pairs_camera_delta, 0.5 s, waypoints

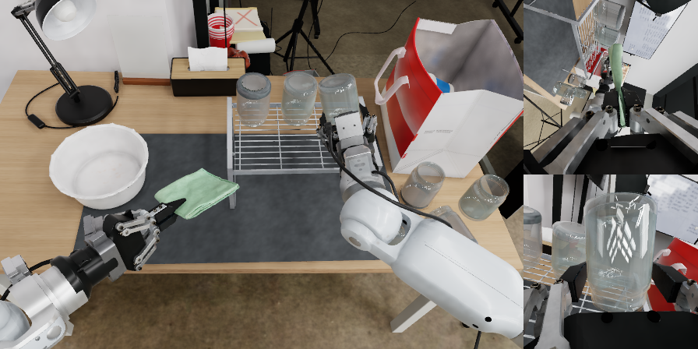R 170 -141 846, -4 -73 68, 96 -22 -18, 74. L -125 45 610, 66 -49 57, -14 -82 -55, 6. Camera 857, 4 -58 -81

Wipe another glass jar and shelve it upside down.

R: position x=+7 y=-3 z=+43 rotation rx=+6.9 ry=-9.2 rz=+16.9 grip=-40 | L: position x=-2 y=+2 z=+4 rotation rx=+7.6 ry=-6.0 rz=+6.9 grip=-6
